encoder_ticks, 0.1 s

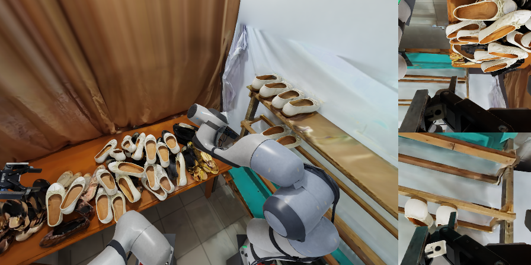R joints -17 -6 50 -112 -40 97 91, 509 -131 399, 28 -64 -71, 79 57 -21, 87. L joints -37 -63 72 -85 14 63 89, 174 693 465, 36 -61 -71, 86 51 0, 88. Camera -129 70 1092, 68 -2 -73, 0 -100 3
1857,1975,2616,775,1596,3154,3083,87,1630,1327,2866,1085,2212,2770,3062,88

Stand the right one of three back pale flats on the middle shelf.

1896,1906,2592,673,1636,3327,2943,88,1630,1327,2866,1085,2212,2770,3062,88
